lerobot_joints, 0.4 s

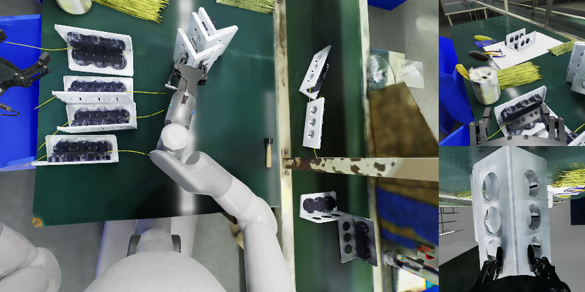R joints 35 7 -54 -95 -124 -25 74, 571 -19 157, 93 -11 -36, 12 99 0, 33. L joints 3 13 -30 -126 0 49 -48, 466 312 229, 93 -26 -25, -28 -96 -3, 70. Camera 297 37 701, 9 -28 -96, 13 -95 29
{"right_j1.pos": 35.2, "right_j2.pos": 7.4, "right_j3.pos": -53.8, "right_j4.pos": -95.0, "right_j5.pos": -123.7, "right_j6.pos": -25.1, "right_j7.pos": 74.0, "right_grip.pos": 47, "left_j1.pos": 2.6, "left_j2.pos": 12.5, "left_j3.pos": -30.1, "left_j4.pos": -126.2, "left_j5.pos": -0.1, "left_j6.pos": 49.0, "left_j7.pos": -48.1, "left_grip.pos": 100}

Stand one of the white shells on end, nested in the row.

{"right_j1.pos": 36.7, "right_j2.pos": 6.2, "right_j3.pos": -51.7, "right_j4.pos": -87.8, "right_j5.pos": -126.1, "right_j6.pos": -23.9, "right_j7.pos": 68.1, "right_grip.pos": 0, "left_j1.pos": 2.6, "left_j2.pos": 12.5, "left_j3.pos": -30.1, "left_j4.pos": -126.2, "left_j5.pos": -0.1, "left_j6.pos": 49.0, "left_j7.pos": -48.1, "left_grip.pos": 100}
